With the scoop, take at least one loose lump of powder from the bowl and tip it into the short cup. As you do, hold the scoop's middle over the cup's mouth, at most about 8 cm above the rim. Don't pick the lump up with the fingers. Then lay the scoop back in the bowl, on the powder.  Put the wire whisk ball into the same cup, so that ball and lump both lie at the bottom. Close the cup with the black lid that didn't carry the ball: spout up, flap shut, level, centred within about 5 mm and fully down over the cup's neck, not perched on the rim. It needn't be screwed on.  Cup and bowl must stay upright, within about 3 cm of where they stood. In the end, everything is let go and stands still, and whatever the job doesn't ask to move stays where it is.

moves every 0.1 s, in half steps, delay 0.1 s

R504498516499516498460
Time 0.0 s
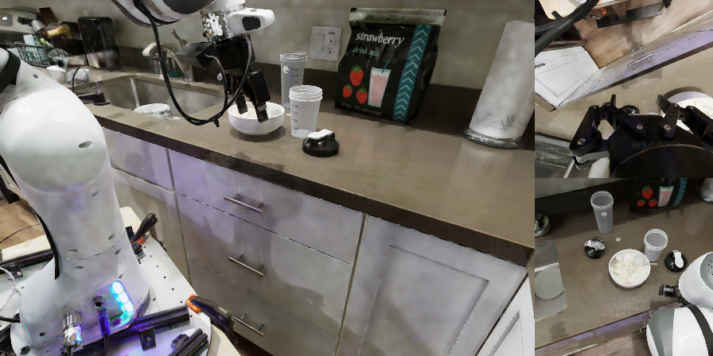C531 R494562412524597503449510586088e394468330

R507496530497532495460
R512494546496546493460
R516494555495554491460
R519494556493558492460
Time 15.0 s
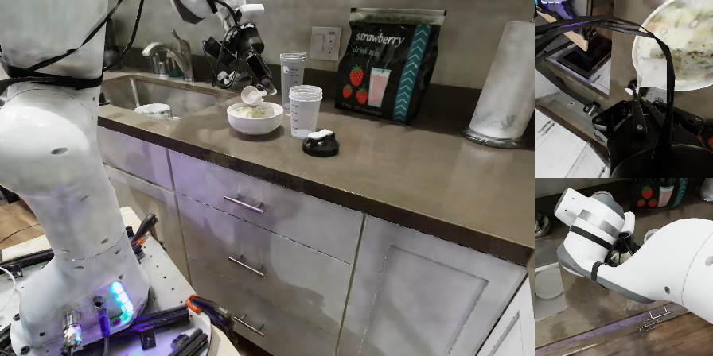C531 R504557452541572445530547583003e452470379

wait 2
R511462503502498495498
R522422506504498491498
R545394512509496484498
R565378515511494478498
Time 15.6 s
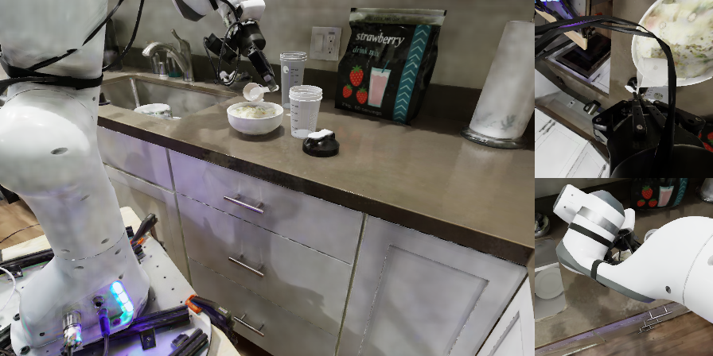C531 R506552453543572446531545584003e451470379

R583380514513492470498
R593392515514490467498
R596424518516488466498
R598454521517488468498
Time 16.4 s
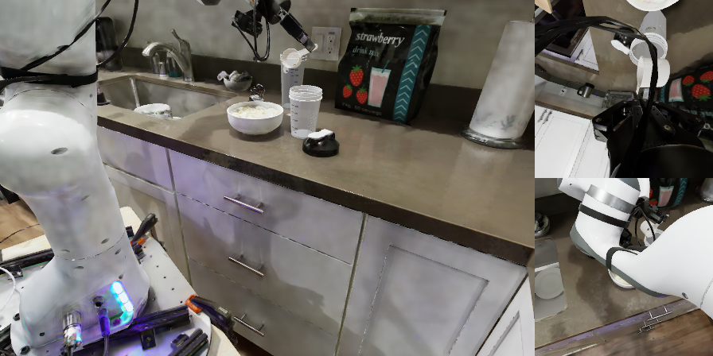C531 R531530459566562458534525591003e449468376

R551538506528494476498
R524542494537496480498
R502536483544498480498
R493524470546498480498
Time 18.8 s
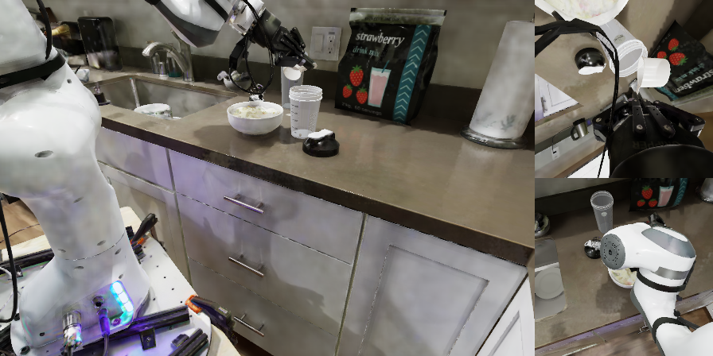C531 R528540453580560500533455583003e417461359

R409532484458492539498
R413550486459492541498
R438544491469492531498
R442558498472492531498
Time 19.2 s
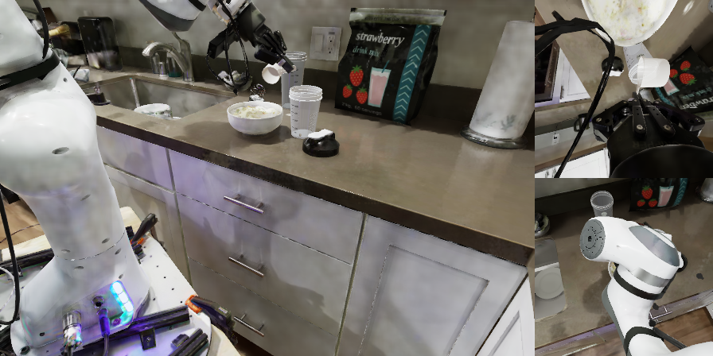C531 R515542451570571490536478591003e414461357

R443570499471492534498
R444570501473494533498
R450576505475494530498
R455576506479496525498
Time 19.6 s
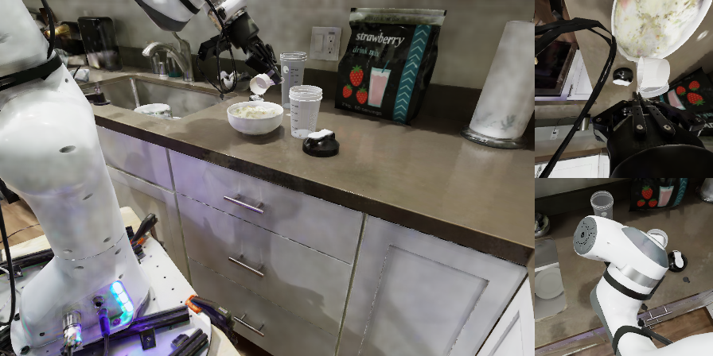C531 R508550449562577483535493594003e418460358

R462574505482496521498
R469568506487498518498
R478558505492498514498
R484548504494500510498
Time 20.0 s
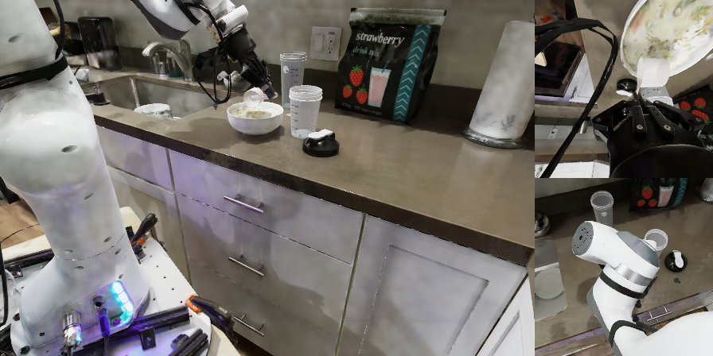C531 R504559449556580479533502594003e422461362

R487540505497500506498
R489534506
R491528505
R492528507
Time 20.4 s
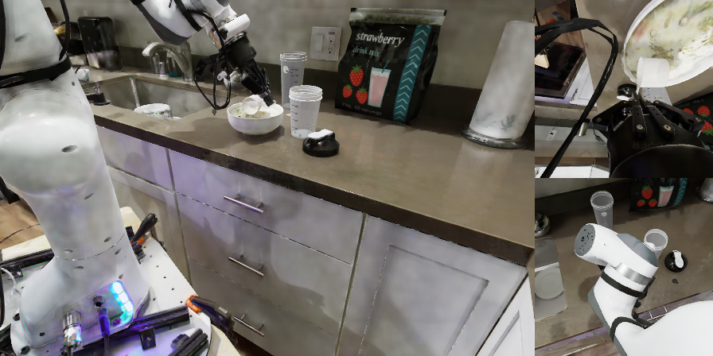C531 R503563449554581477533505594003e425461363

R492530507
R492532507
R492530507
R491526505
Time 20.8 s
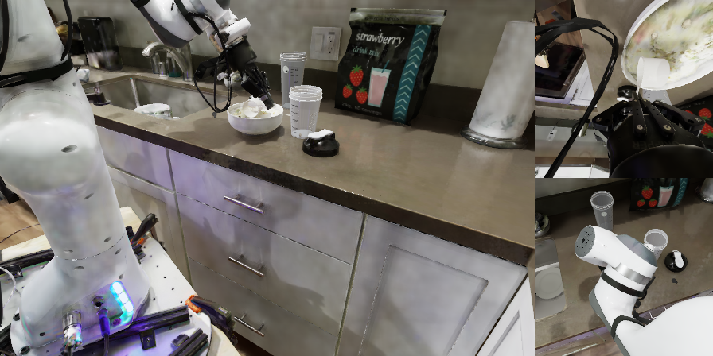C531 R504565449554581476533506594003e427461364

R491520505
R490516508
R490514508
R492514507
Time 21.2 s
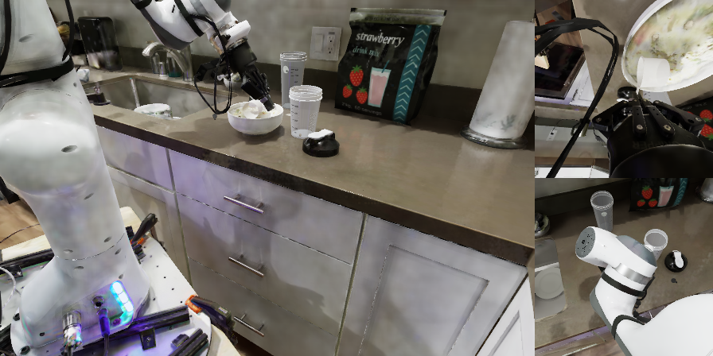C531 R503566449554581476533506594003e428461365

R493514504
R496510502
R500506500
hold
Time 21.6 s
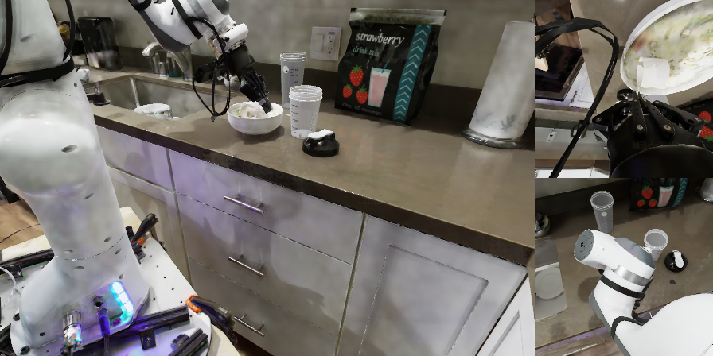C531 R502568450554581477533505594003e428461365

hold
R502502499500500500519
R502502499500500500519
R501502497500500500516
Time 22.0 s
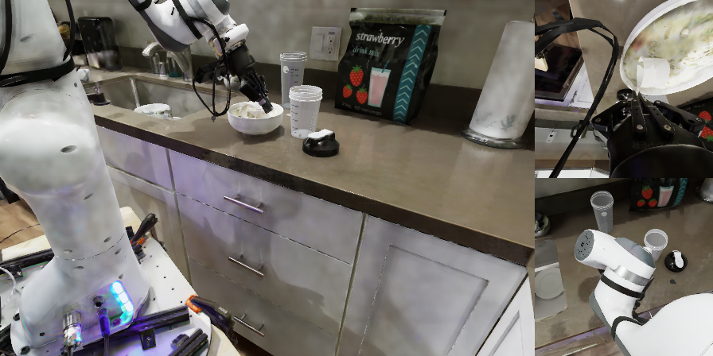C531 R502568450554581477533505594010e428461365

R500500500500500500506
hold
hold
hold
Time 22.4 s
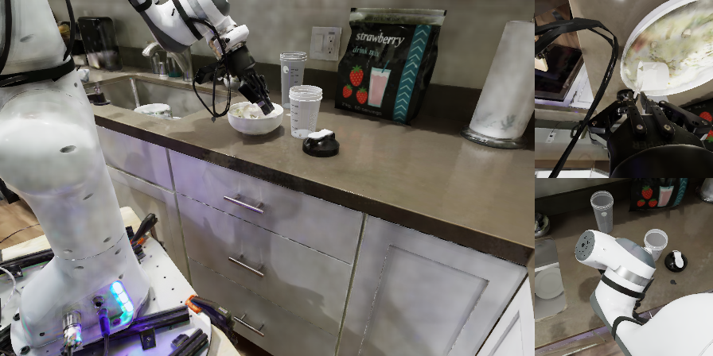C531 R502569450554581477533505594021e428461365

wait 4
R489476506
R476458511
R463440527499496503500
R450430534499490507500
R453440551498478517500
R462456564496466523500
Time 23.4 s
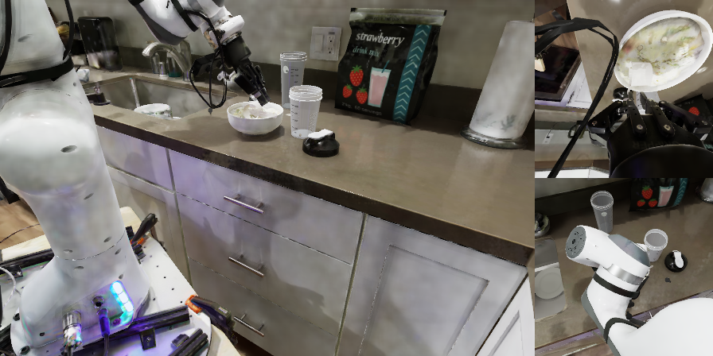C531 R498562457554582482529502596021e426461364

R471470573497458527500
R477482583498454530500
R478492594501452531500
R481496599502450533500
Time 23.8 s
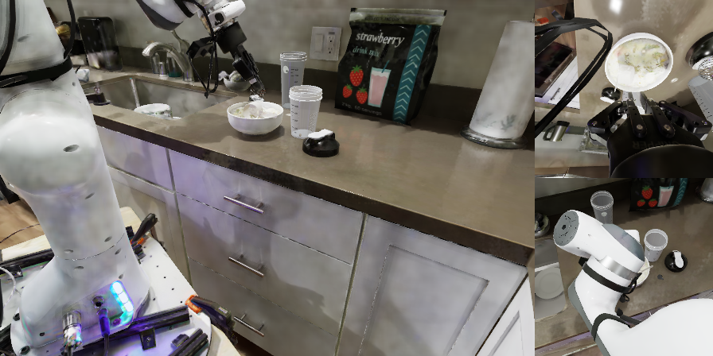C531 R495557466549587491511504599021e426461364

R482500601504450532540
R481500604506448531540
R482498605508448527540
R481498606509446525538
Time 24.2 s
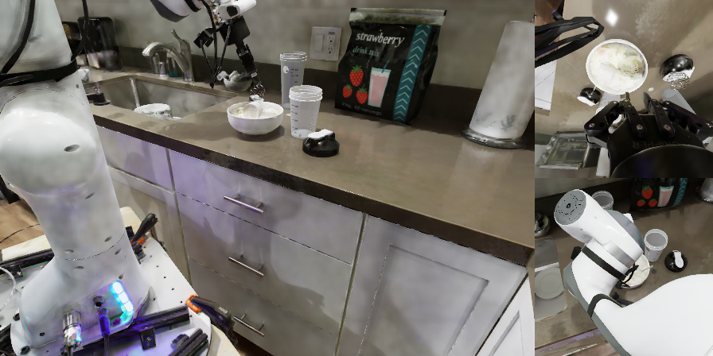C531 R493556480539592504488500599039e431462367

R485500577506460519529
R484500570505462518519
R485500565506464515510
R484498566506464515500
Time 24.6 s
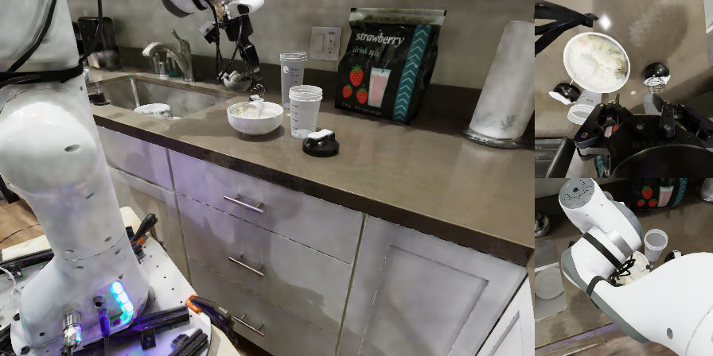C531 R492555491530594515469495595072e437463371

R487498551505474513500
R488500545504476511500
R488500541504478511500
R487500539503478510500
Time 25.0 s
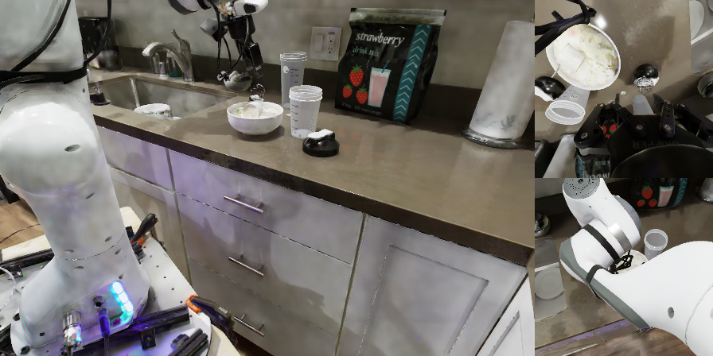C531 R491554497524595521459491591073e440464373

R486500537503480510500
R485500535503482510500
R486500533503482510500
R486500533502482508500
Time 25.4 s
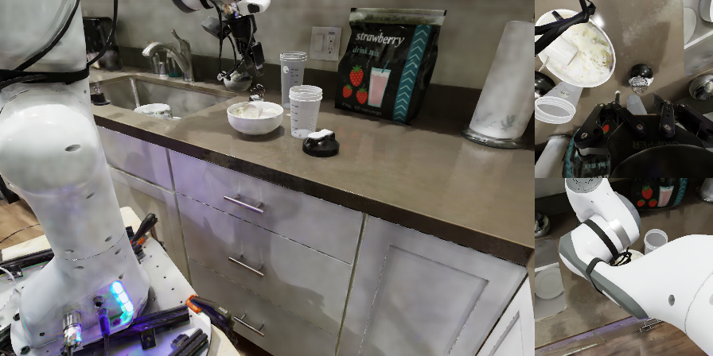C531 R491554501521595524453488587073e442465374

R485500531502484508500
R487502526502486508500
R485502519501490506500
R488502516501492506500
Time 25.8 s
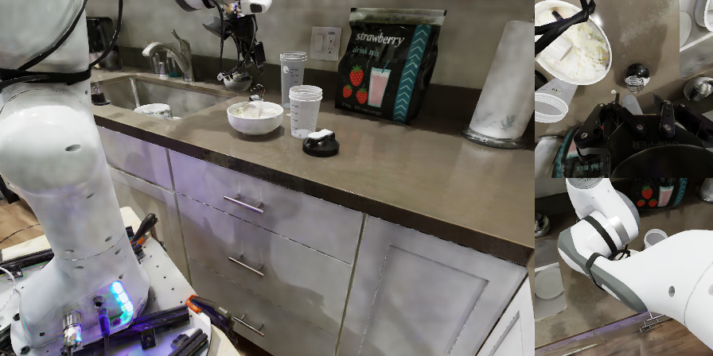C531 R490554503519595526449487585073e444466375

R486502512501492506500
R488502511500492504500
R488502511500492504500
R491502509500494504500
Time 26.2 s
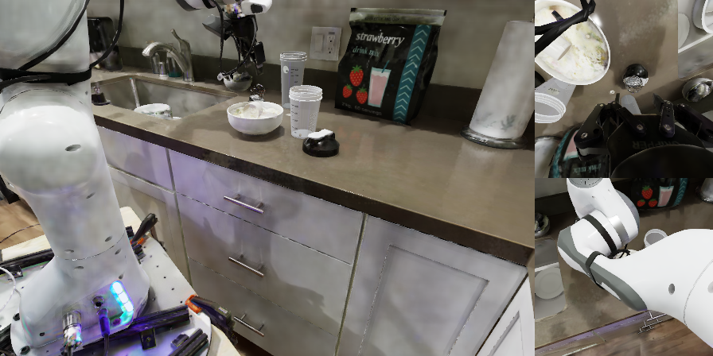C531 R490554504517595526448486584073e444466376

R494502506
hold
hold
R503500496
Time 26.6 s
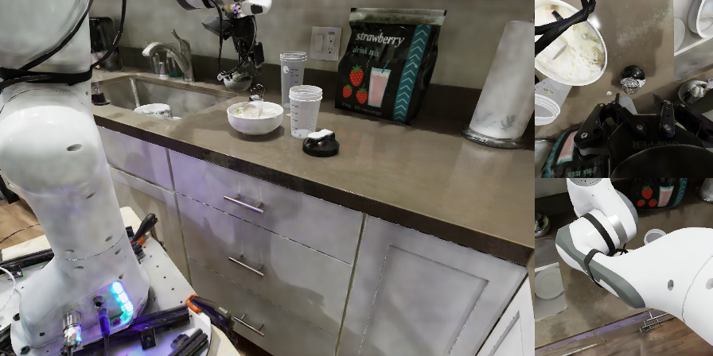C531 R489554506515595527446485583073e445467376

R503500496
R503500496
hold
hold
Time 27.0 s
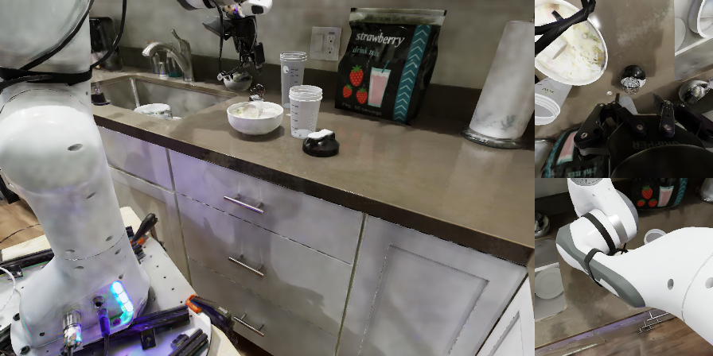C531 R489554505515595527446485583073e445467376

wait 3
R504524503
R507544508
R508550510
R509556513
R511552517
R511544517
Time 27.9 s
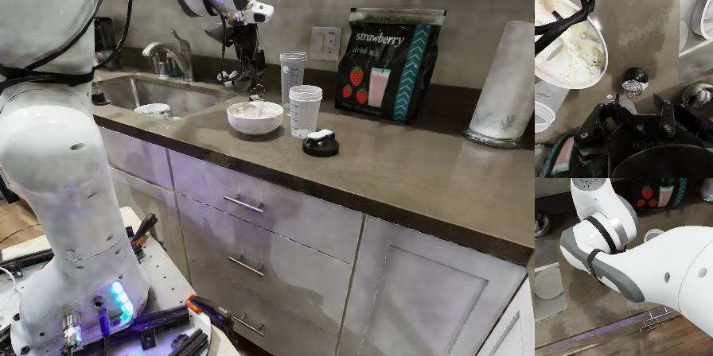C531 R489560506513596526446485583073e447468378

R510534515503504496500
R508528514504504495500
R508522514504506495500
R508520514504506495500
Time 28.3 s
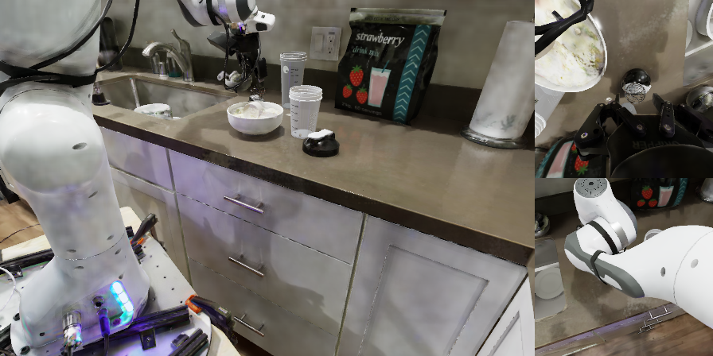C531 R490565507513596525445486582073e450470380

R508520514504506495500
R508522514504504495500
R508520514504504498500
R507514512504504498500
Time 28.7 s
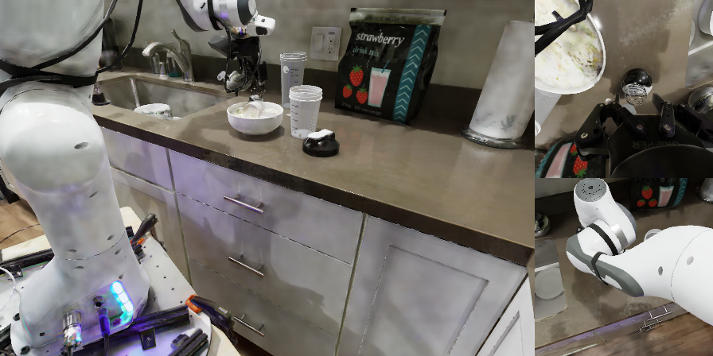C531 R491568508514596525445486582073e451471381

R506508511504506498500
R506502511504504495500
R506500511504504495500
R504500511504504495500
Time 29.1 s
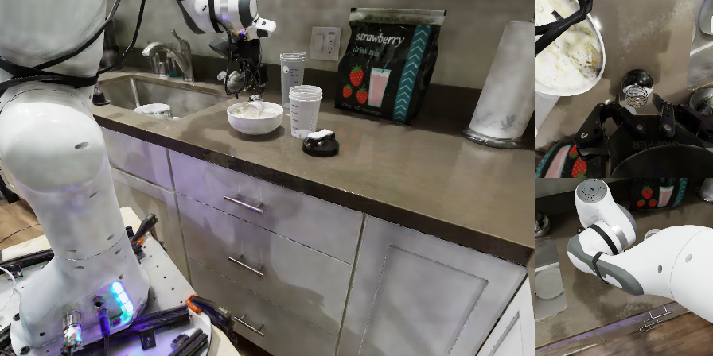C531 R491569508513596525445486582073e452471382

R502502508504504498500
R503504505
R501502502
hold
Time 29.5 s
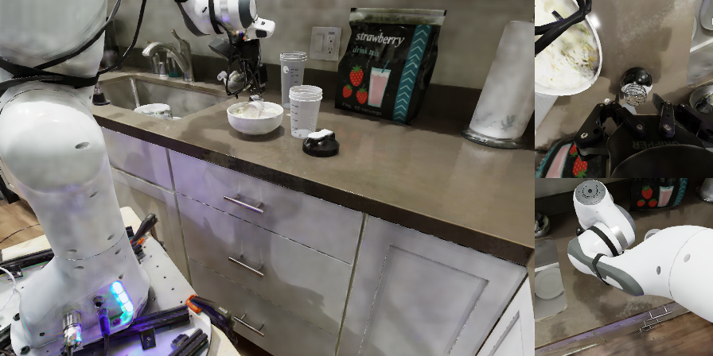C531 R491570509515595527446485583073e452472382

hold
hold
hold
R502500499500500500460
R502500499500500500460
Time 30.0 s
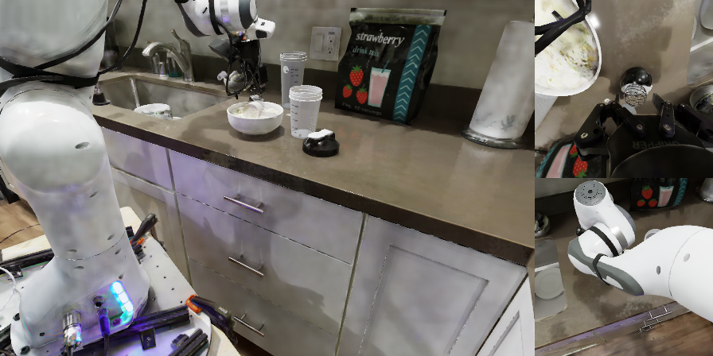C531 R491570509515595527446485583071e452472382

R502500499500500500460
R502500499500500500460
R502500499500500500460
R501500497500500500460
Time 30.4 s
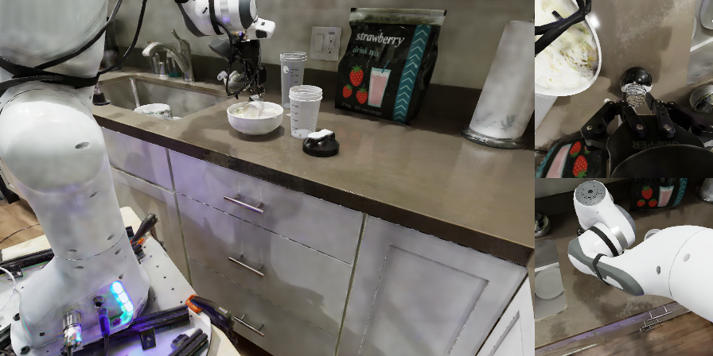C531 R491570509515595527446485583046e452472382

R501500497500500500460
R499500498500500500460
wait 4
R499470494
R499442489
R507404476496500502490
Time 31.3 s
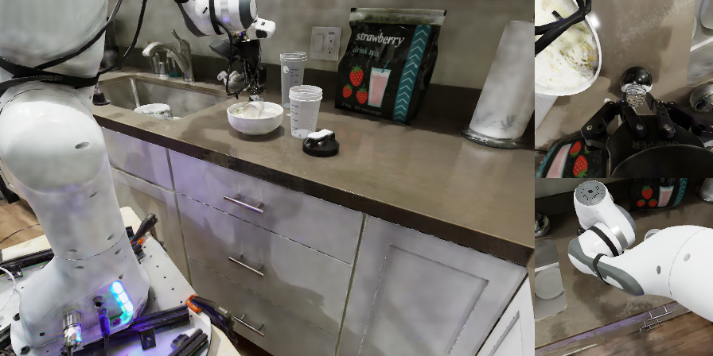C531 R492569509515595527447485583046e452471382

R512376459493498504490
R525362436487494505490
R534358420483490507490
R539390413481490508490
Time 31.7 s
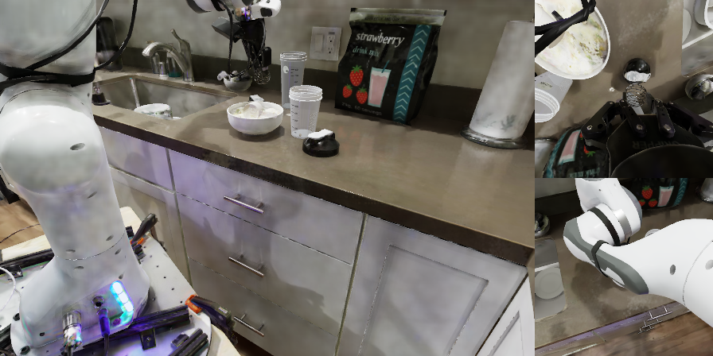C531 R496553505516595526448486584046e448468378

R541422412482488510490
R537450414483488511490
R524472435488488511490
R525482434486488512490
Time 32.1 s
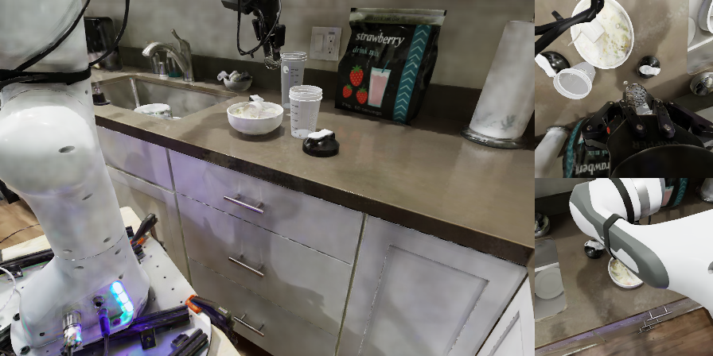C531 R505541493514597519447491584046e445466373

R528488430486488512490
R534488420484488513490
R525488434488490511490
R527488433488490511490
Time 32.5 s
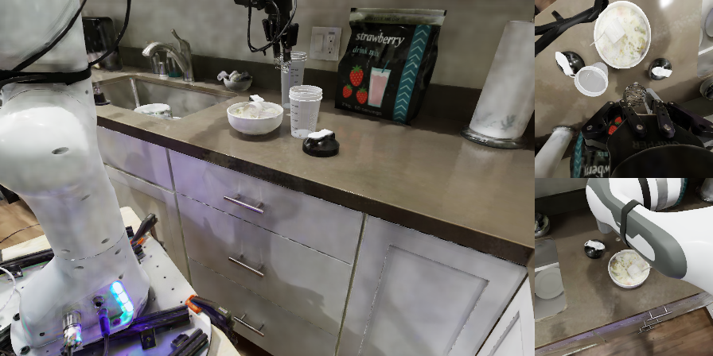C531 R512541484510599513445494583046e445465371

R526490431486488512490
R529490425486488512490
R525490436489488513490
R519492444491490512490
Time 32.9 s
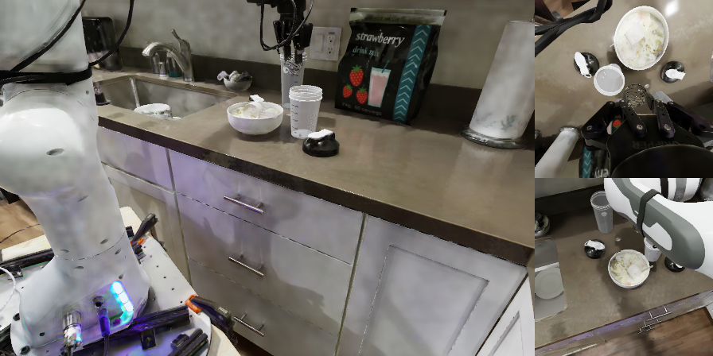C531 R520541474508599507444498583046e447465370

R513494452492490511490
R507496459493490513490
R506498465493490513490
R503498471495490512490
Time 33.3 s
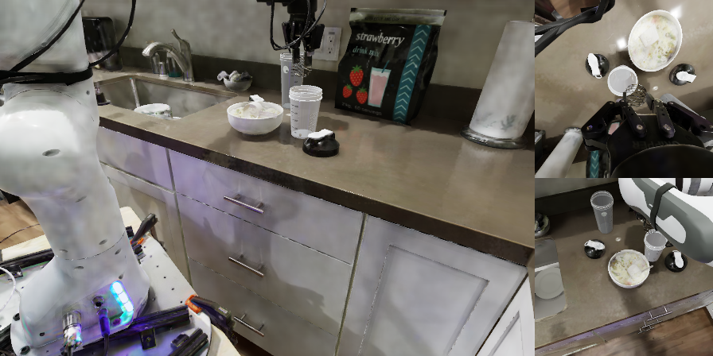C531 R525541467506600504443500582046e448465369

R499496478497490511490
R498498483497492511490
R496498484497492511490
R497498486497492511490
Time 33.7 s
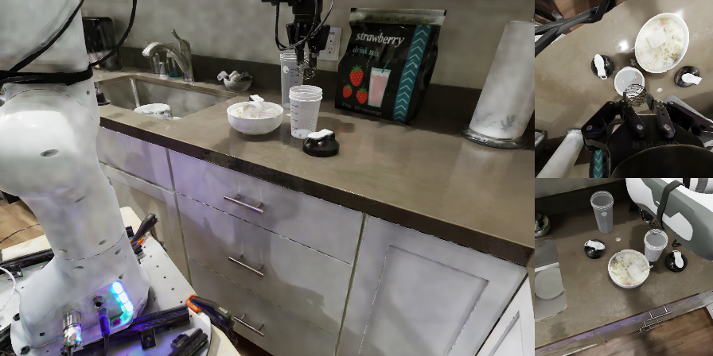C531 R527542463505600502442501581046e448465369

R499498485497492511490
R497496490497492511490
R494496494499492510490
R492496498499492510490
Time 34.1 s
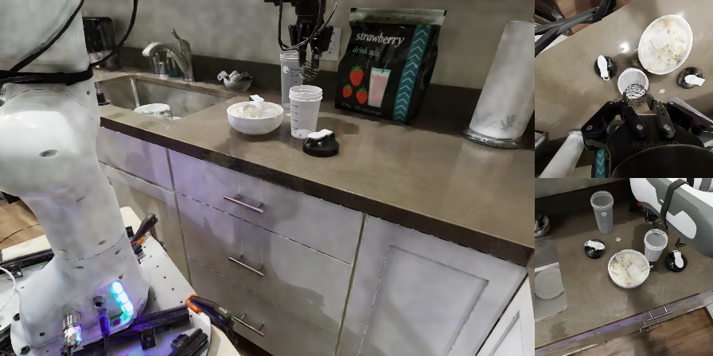C531 R528542461504600500442502581046e449465369

R490496499500492509490
R488494500499492507490
R488494500499492507490
R489494501499494507490
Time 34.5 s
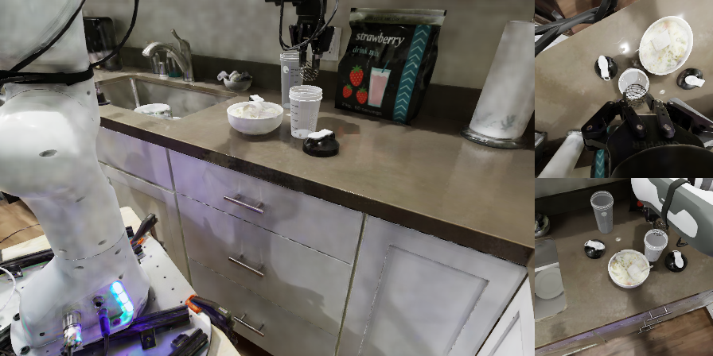C531 R528542461503600500441502580046e449466369

R492496502501496506490
R496500505
hold
hold
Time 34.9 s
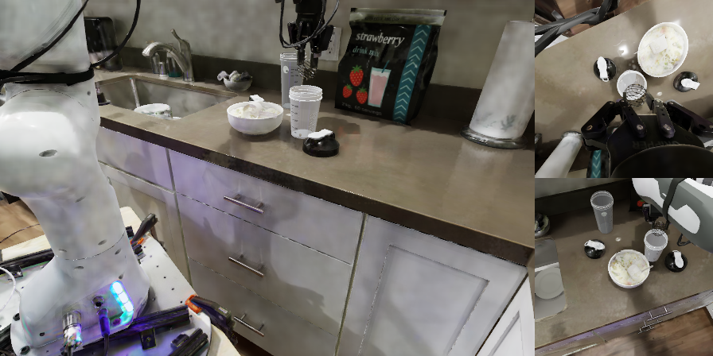C531 R527541461500600500439500579046e450466369

hold
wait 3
R501518497
R501538497
R501556497
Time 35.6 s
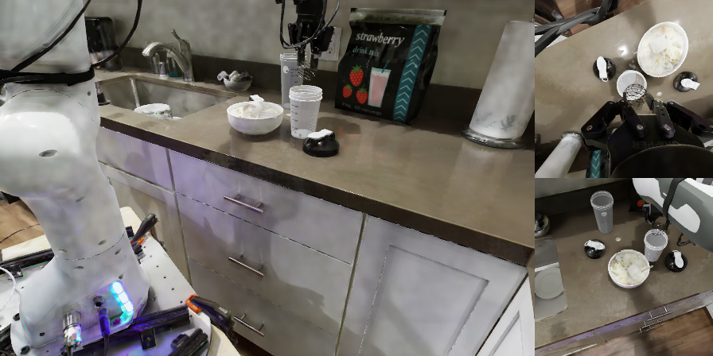C531 R527542461499600500439499579046e450466369

R503566496
R506566499
R506562499
R506556499502500495490
